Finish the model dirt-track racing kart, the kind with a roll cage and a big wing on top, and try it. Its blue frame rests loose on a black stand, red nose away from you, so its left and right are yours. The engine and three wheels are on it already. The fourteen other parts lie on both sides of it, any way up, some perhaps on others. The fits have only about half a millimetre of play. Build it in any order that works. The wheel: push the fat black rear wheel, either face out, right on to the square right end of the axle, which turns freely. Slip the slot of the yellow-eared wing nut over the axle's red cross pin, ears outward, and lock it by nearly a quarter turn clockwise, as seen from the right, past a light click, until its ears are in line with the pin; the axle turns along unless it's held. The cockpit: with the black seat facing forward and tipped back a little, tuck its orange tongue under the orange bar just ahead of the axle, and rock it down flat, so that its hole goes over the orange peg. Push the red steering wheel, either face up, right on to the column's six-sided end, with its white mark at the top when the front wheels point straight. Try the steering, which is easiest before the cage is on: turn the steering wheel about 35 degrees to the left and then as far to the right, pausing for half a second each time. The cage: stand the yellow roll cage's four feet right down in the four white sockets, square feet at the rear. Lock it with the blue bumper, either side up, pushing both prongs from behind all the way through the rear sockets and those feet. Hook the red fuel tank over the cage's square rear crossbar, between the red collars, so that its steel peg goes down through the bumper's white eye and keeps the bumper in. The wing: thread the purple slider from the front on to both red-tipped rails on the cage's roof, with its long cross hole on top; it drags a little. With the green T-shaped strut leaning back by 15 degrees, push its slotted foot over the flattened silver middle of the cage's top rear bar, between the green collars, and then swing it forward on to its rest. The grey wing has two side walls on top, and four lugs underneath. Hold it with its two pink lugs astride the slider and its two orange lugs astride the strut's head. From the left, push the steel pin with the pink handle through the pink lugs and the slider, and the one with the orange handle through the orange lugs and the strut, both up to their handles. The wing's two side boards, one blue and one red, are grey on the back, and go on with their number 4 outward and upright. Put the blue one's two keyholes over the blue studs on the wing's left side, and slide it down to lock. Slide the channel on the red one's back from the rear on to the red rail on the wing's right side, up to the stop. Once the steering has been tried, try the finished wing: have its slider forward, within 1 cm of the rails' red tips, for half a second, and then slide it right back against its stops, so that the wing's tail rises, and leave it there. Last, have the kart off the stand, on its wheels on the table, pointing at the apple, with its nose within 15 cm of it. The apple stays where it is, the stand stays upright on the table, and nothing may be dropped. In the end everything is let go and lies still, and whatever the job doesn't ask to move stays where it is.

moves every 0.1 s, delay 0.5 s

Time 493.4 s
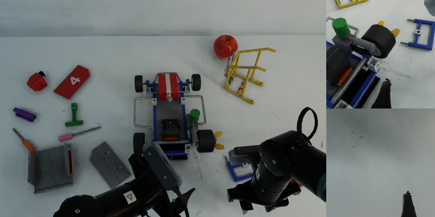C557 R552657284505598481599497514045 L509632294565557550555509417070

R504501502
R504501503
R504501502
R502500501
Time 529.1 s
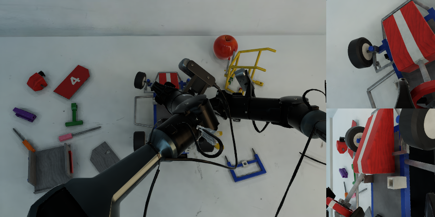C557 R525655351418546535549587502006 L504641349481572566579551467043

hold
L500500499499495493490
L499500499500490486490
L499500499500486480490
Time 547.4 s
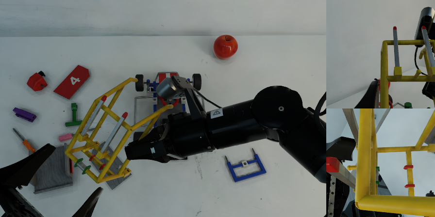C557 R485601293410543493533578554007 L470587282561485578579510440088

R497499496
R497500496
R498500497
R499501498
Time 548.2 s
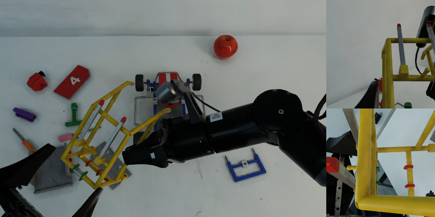C557 R485600291409541490529579554007 L470587282561485578579510440088

L507500507
L511499514
L511500516
L509498516
L508497514
L508497513
L507497512
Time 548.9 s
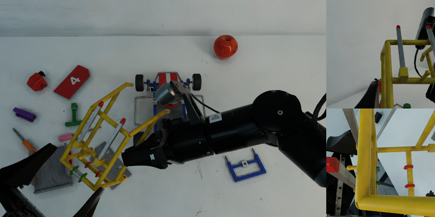C557 R484601291409541490529579554007 L471587282561485577579510439088

L507496510
L507496509
L508496508
L508496508
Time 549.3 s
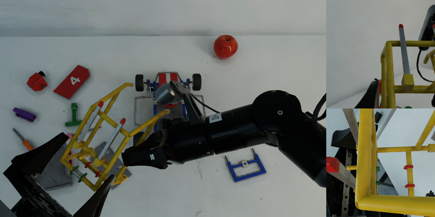C557 R484601291409541490529579554007 L474588287561486578579510440088

L506495505
L504495503
L503496502
L503497502
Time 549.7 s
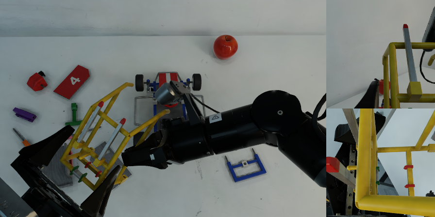C557 R484601291409541490529579554007 L475588290561486578580510440088

L503497501
L503496501
L502496501
L501497500
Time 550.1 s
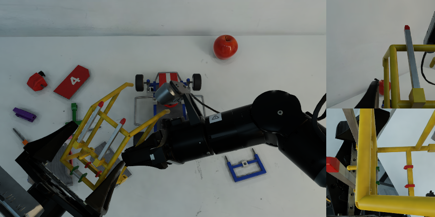C557 R484601291409541490529579554007 L476587291560487578580510440088

hold
hold
L500500500500501500460
L500500500500501500460
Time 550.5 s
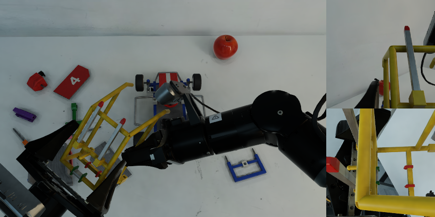C557 R484601291409541490529579554007 L477587292561486578580510440088

L500500500500501500460
L500500500500501500460
L500500500500500500460
hold
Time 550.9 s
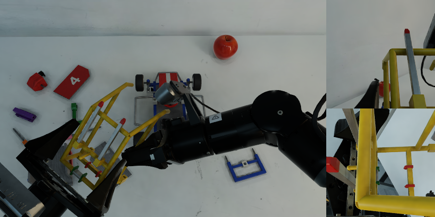C557 R484601291409541490529579554007 L477586292561486578579510440081

hold
R500499501500500500514
R500499501500499500512
R508497501500500500508
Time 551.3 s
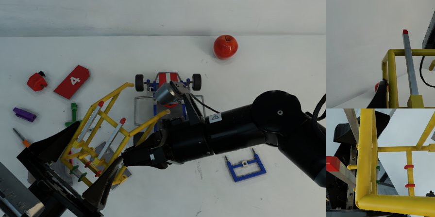C557 R484601291409540490529579554007 L477586292562486578579510439075

R514495502
R517494503
R513496502
R512498502
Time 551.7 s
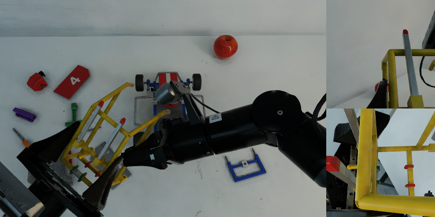C557 R484601291409540490529579554013 L477586292561486578579510439075

R511499502
R512498502
R511498502
R511498501
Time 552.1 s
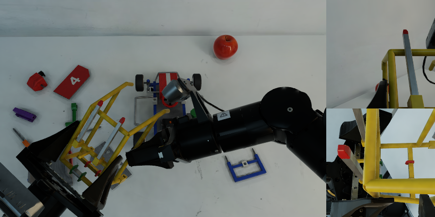C557 R487599291409540489528579554017 L477586292561486578579510440075

R511499502
R510500502
R508501501
R505502501
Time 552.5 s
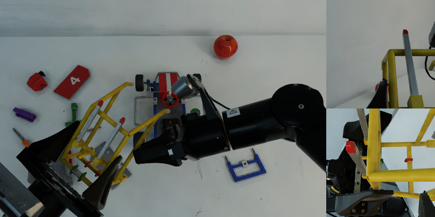C557 R490597291409539489527579554017 L477586292561486578579510440075

R504503501
R504504501
R504504501
R503503501
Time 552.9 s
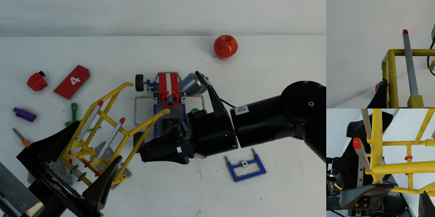C557 R492596291408539489527580554017 L477586292561486578579510440075

R502502501
hold
hold
hold
hold
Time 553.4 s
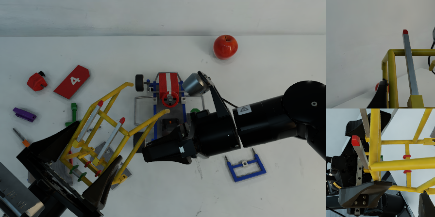C557 R493596291409539489528579554017 L477586292561486578579510440075

R505502514504501499500 L505504509496500503490
R511504528509502498500 L509507519491500505490
R514505535512502498500 L511508525489500506490
R516507539513502498500 L511508526487499506490
R518508540514502497500 L511509526487498506490
R519508541514502497500 L511510526487497506490
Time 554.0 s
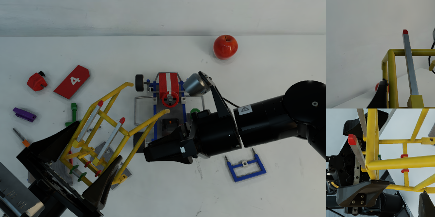C557 R494597292409540490529579554017 L477587292561486578579510440075

R513506530510502498500 L508506518492498504490
R515507529510501497500 L507507518492497504490
R518508532511501497500 L509507521491496505490
R522510537513502496500 L511508525489495505490
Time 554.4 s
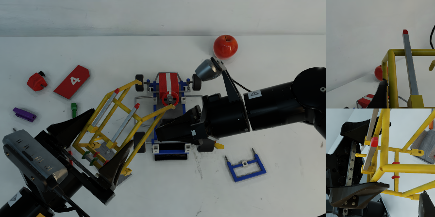C557 R499598302410543497532571562017 L481591301561502579579507439075

R516508528510501497500 L507506518492496504490
R516510527509501496500 L506507517492494504490
R519511530510501496500 L508507519492493504490
R524513535512501495500 L510508524491491504490
